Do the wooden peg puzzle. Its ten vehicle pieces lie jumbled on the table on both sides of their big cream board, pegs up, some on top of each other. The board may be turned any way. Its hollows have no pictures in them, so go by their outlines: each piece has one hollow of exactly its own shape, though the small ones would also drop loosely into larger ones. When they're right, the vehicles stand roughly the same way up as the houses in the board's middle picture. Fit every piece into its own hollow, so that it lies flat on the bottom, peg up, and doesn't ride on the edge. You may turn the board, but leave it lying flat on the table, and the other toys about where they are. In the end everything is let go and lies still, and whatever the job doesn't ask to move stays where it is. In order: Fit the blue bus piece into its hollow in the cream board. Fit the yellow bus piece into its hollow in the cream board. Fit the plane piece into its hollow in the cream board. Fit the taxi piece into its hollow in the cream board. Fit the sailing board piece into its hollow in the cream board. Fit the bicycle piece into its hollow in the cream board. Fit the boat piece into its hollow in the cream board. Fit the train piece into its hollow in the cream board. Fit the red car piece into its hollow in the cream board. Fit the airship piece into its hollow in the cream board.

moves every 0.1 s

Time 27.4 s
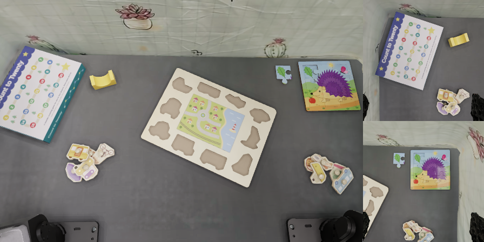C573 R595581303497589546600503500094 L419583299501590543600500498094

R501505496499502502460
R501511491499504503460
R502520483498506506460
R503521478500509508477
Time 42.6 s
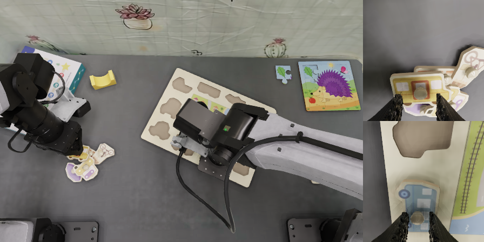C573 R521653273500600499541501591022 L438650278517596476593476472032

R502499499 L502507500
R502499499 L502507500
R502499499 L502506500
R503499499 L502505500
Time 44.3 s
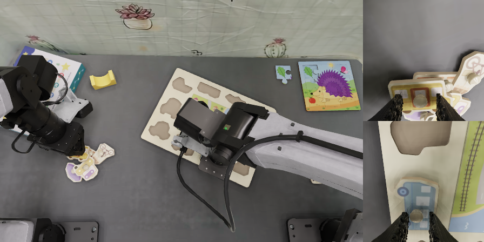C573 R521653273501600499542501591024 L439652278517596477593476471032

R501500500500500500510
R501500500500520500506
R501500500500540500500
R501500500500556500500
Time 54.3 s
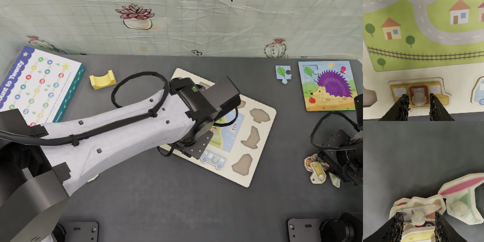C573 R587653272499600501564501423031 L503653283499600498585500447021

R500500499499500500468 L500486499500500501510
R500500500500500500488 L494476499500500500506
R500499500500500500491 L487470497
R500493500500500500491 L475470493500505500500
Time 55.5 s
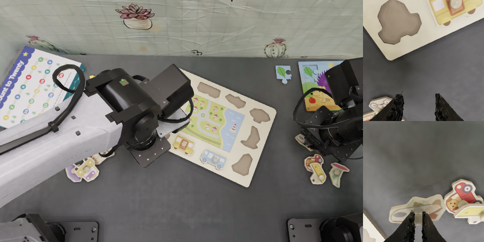C573 R574645284499600501566501425009 L480638278498600497559499419031

R470490525499503500491 L456496487498530503500
R470491526 L455497487498530503500
R470492526 L455497486498531503500
R468493527 L454498486498531503500
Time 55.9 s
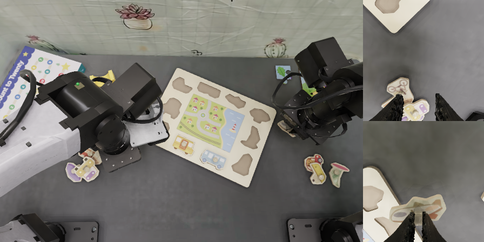C573 R564645292499600500565501424009 L468636275497600497536498407031

R468494527 L454499485498531503500
R468495527 L454502485498531504500
R468495526 L454503484497531504500
R467496526 L458506485497531504500
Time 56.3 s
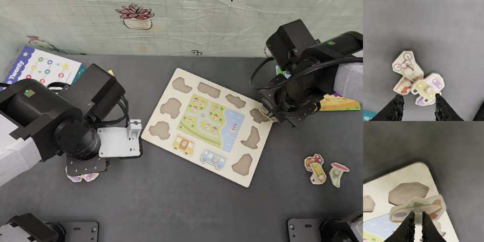C573 R555645300499600501565501424009 L458635273496600497514498401031

R467497525 L462509485496532504500
R469500522 L471513487496528503500
R473501517498500499491 L479515489497523503500
R481500510 L486514491498517503500
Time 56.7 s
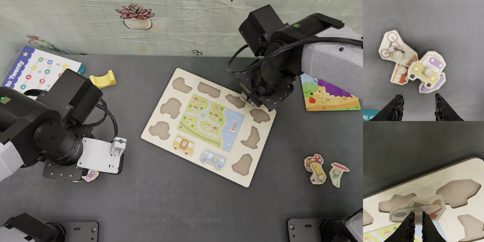C573 R543646310498600503565503424009 L448637270492600494488494401031

R485502506 L491511494500511502500
R487503503 L494509498501507501500
R488504502 L495508500502504500500
R490503501 L496508500502502500500
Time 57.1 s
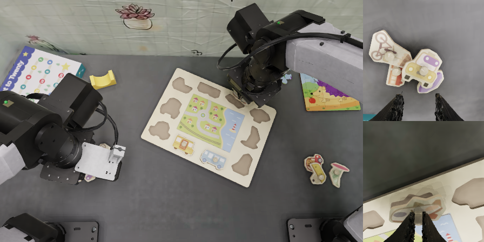C573 R540648312498600502565503424009 L447638269491599494481492402031

R492502500 L496507500
R493502500 L496506500
R493504499 L496506500
R493505500 L496506500
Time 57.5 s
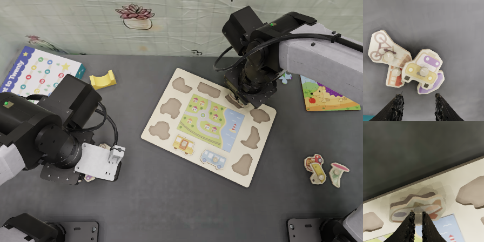C573 R538650312499600500564501423009 L447639269491599494481492402031

R493505500 L497504500
R494505501 L499501501
R494503501
R495503501
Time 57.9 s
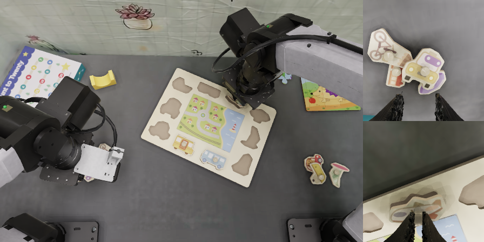C573 R538651312499600500564501423009 L446640269491600496480494402031

R496503501
R497503500
R497502500
R497502500
R497502500
R498501501
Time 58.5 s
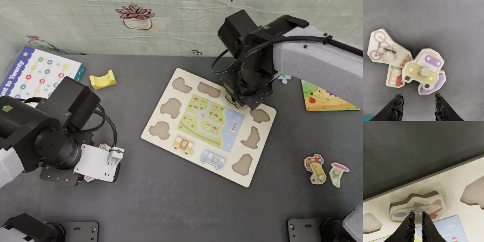C573 R537652311500600500565500424009 L446640269491600496480494402031

R498499502
R499498502
R499498502
R499498502
R499498502
R499498502
R499498502
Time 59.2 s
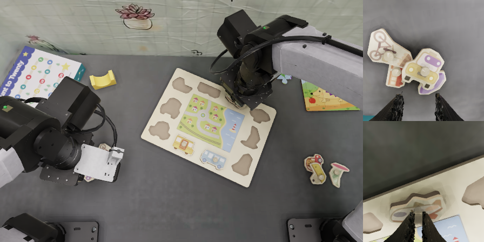C573 R537652312499600500565500424009 L446640269491600496480494402031

hold
hold
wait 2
R500500500501499500492 L500505498504500501500
R500500501 L501509497508501503500
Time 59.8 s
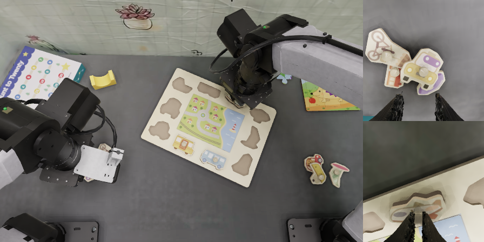C573 R536652312499600500565501424009 L446641268490599496480494402031

L502512498514501505500
L505512504520500505500
L504513507522499505500
L503512510521497504500
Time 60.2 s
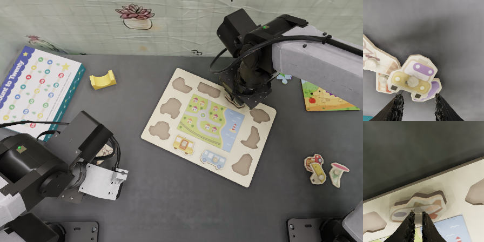C573 R536652312499600501565501424009 L446645265485598509475505403031

L503508512516496502500
R501503499499499499492 L504506512513496500500
R502506498 L504505511511497500500
R502509497498499498492 L504507508509498500500
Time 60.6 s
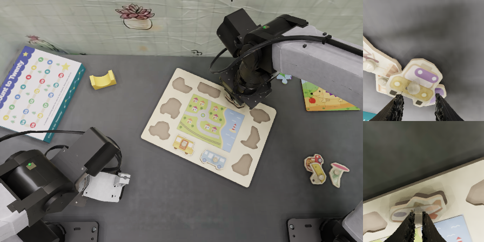C573 R536652312499600501565502424009 L445648266481596519476514404031

R503509497498499498492 L504505507507498499500
R503509496497499498492 L504504507506498499500
R503507497498499498492 L504504507505499498500
R503504497498499499514 L504504506504500499500
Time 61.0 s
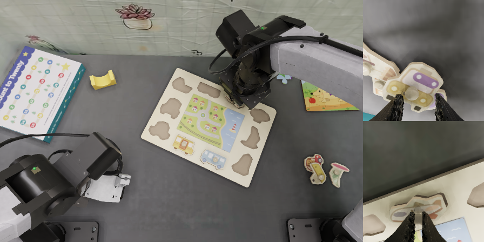C573 R536653312499600500565501424010 L445651266480596522477517404031

R503502497498499499513 L503504506503500499500
R503502497498499499511 L504502506503500499500
R503502497 L504501506503500499500
R502502497 L504501505
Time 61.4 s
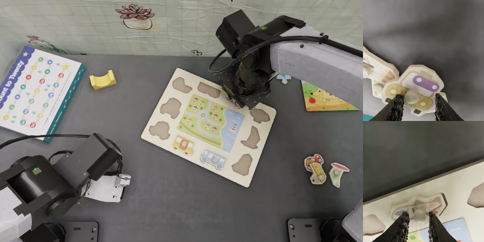C573 R536653312499600500565501424021 L445651266480595523477518404031

R503502497 L504501505
R502502497 L503501505
R502502497 L503500505
R502502497 L503501504
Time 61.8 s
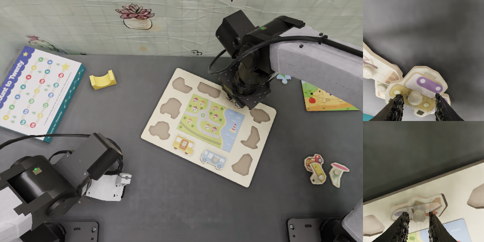C573 R536653312499600500566501425021 L445651267481595524477519405031

R502501498 L502501502
R502500498
R502500498
R502499498
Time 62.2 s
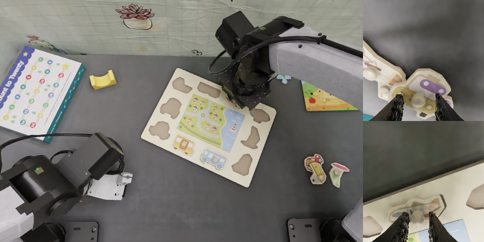C573 R536653312500600499566500425021 L446652267481595525477520405031

R501499498
hold
hold
hold
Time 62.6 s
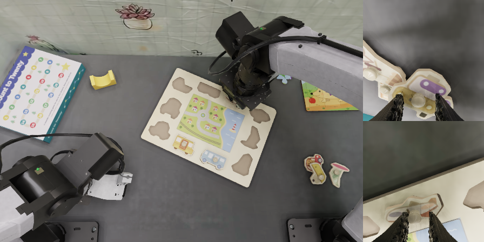C573 R537653311500600499566499425021 L446652267481595525477520405031

hold
hold
R502500501500500500511
R504500502500500500511
R503500502500497500506
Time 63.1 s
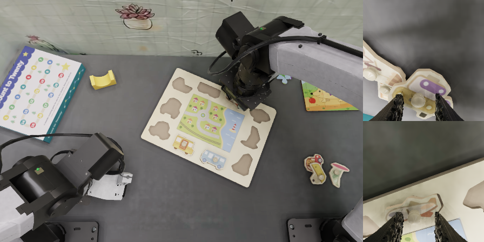C573 R537653311500600499566499425031 L446652267481595525477520405031

R503500501500495500500
R503500501500496500500
R503500501
R502500501
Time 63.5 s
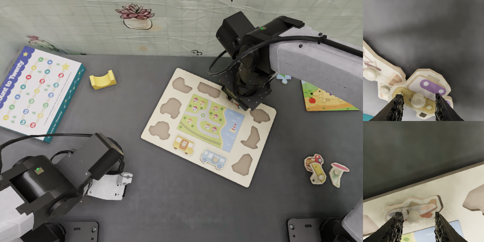C573 R537653311500600498569499428032 L446652267481595525477520405031

R502500501
R502500501500500500480
R501500500500500500480
R501500500500500500489
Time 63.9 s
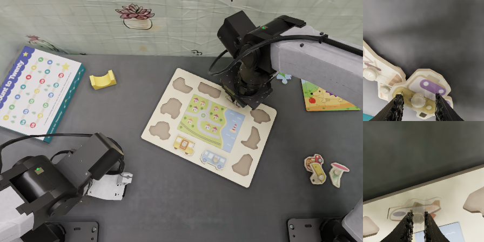C573 R537653312500600498569499428013 L446652267481595525477520405031

hold
hold
hold
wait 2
R500500500500500500510
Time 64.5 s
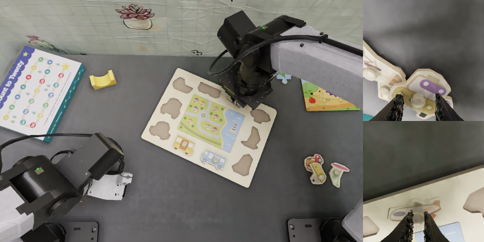C573 R537653312500600498569499428013 L446652267481595525477520405031

R500500500500500500510
R500500500500500500505
hold
hold
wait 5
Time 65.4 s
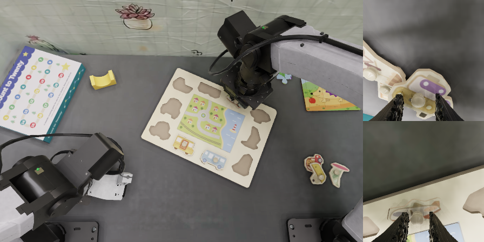C573 R538653312500600498569499428022 L446652267481595525477520405031

R500493500500500500510 L500500500500500500469
R500486500500500500510 L500500500500500500469
R505476496500500500506 L500500500500500500488
R509467493 L500500500500500500491
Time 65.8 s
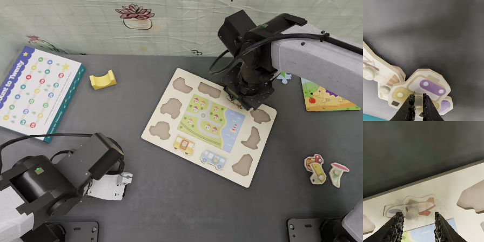C573 R538653311501600497569496428031 L446652267481595525477520405009

R519466486502503501500 L500493500500500500491
R526466481503506501500 L501486501500500500491
R533475474502510500500 L505479505
R536484470501514500500 L511471511
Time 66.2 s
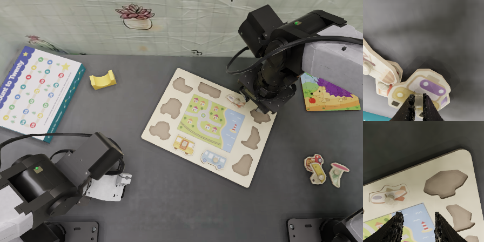C573 R546644305500600498566498424031 L446649267480595524477519405009

R536489470501517499500 L518472517502495496491
R535489472502518500500 L519478518501490495491
R533489474503519500500 L520485517500483494491
R534490474503519500500 L522487518500478491491
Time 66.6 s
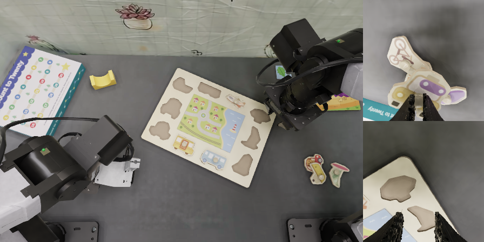C573 R558641296500600498553498415031 L451644273480595523486521403009

R534492473502519499500 L524488520501475489491
R534493473502519499500 L526489521501473488491
R534494471502519499500 L526491521501471488491
R535494471502519499500 L526492522501470488491
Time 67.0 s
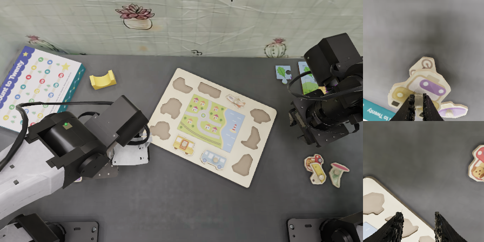C573 R569640288500600499536499407031 L458643278482596520510522403009

R536495470501519499500 L525493522501469488491
R536496471501519498500 L525493523501469487491
R535498469500518498500 L525493523501469488491
R534499468500518498500 L526494524501469488491
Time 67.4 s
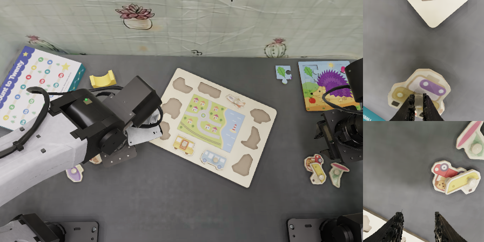C573 R580638279499600500517500402031 L465643284485598516538520410009

R534500469500517498500 L527494524501469488491
R533502469500516498500 L526495523500469489491
R529505473500515498500 L525495523500469489491
R525507475499514498500 L525495523499469490491
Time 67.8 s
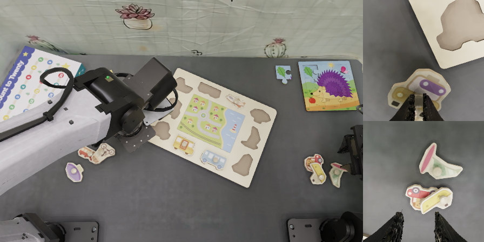C573 R591639271499600501496501400031 L473643290489598513562517424009

R518510482499510498500 L523496522498469490491
R513513487500508498500 L523496522498469491491
R507512492500504498500 L523497521497468491491
R505509498502502497500 L523497521497468492491
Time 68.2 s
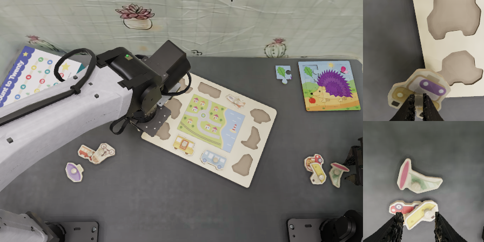C573 R594642265498600497487497401031 L480643297492599509582512444009

R505505505504500497500 L522498521497468492491
R505503506505500497500 L522499521497468492491
R506502507505500497500 L521501520496468493491
R505502506505500497500 L521502520496469493491
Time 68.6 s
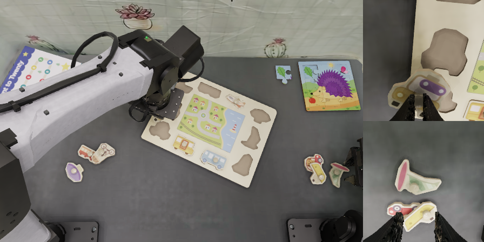C573 R594643265498600497487496401031 L488645302495600506595506469009

R505502506505500497500 L514501514496477495491
R505501506505500497500 L512502511496479495491
R504500506504500497500 L510503509496480496491
R504500505503500498500 L511504510497481496491
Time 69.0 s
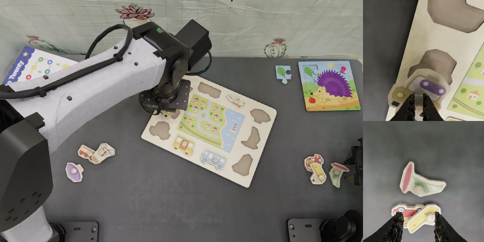C573 R595643266500600500487500401031 L492647305497600503599503488009

R502501502 L509504509497484496491
L507503507498487496491
L507503506498488496491
L507504506498489497491
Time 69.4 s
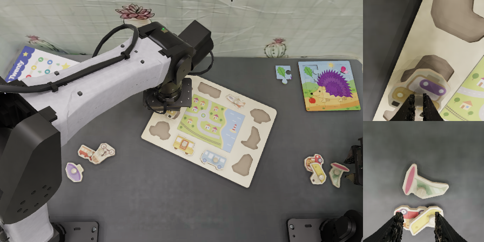C573 R595643267501600501487501401031 L493648305498600501600502498009

L507506507499490497491
L507505507499493497491
L508504507500495496491
L508502507501497496491
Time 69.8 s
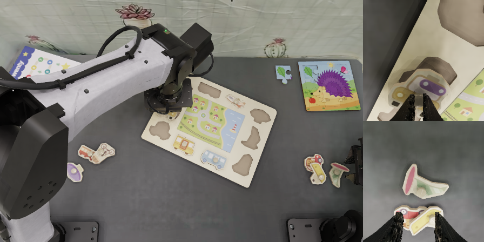C573 R595643267501600501487501401031 L493650305497600499600503505009

L507501508501498496491
L506501508501498496491
L506501508501498497491
L506501507501498497491
L506501507501499497491
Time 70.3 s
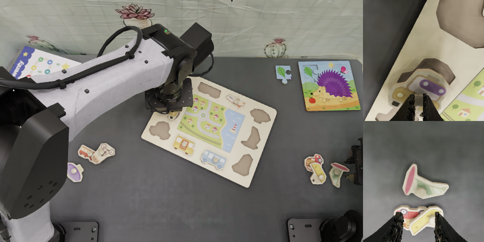C573 R595643267501600501487501401031 L494651305498600499600502506009

L505501507501499497491
L505500506
L503498506
L502498505
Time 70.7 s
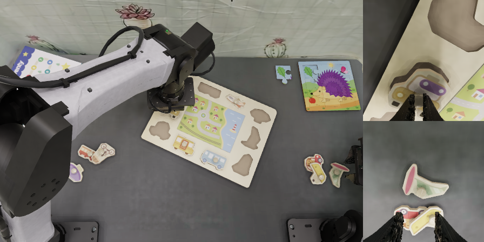C573 R595643267501600501487501401031 L495651306500600500600500506009

L500498503
L499499502
hold
hold
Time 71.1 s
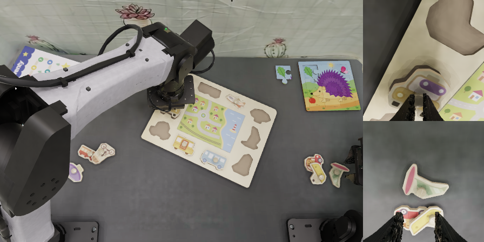C573 R595643267501600501487501401031 L495651307501600500600499507009

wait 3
R501504500
R501509501 L499500499500501500491
R501513502 L499500500
R502515504502500499500 L499500499
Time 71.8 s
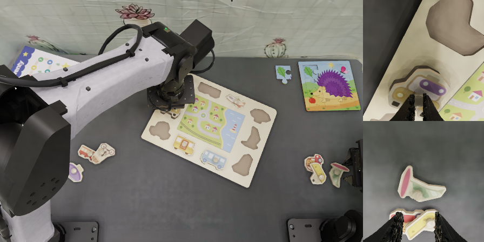C573 R595645266501600500487500401031 L495651307501600500600499507009

R503516506 L500500499
R503516506
R503511507
R503510506 L499504498499501501491
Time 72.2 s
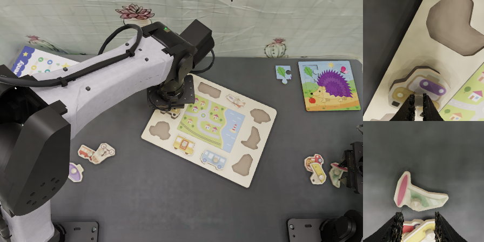C573 R595650266501600501487501401031 L495651307501600500600499507009

R502509505501500500500 L499507498498501501491
R502511503 L498510497497501502491
R502509503 L498509497497501502491
R501508503 L499506498
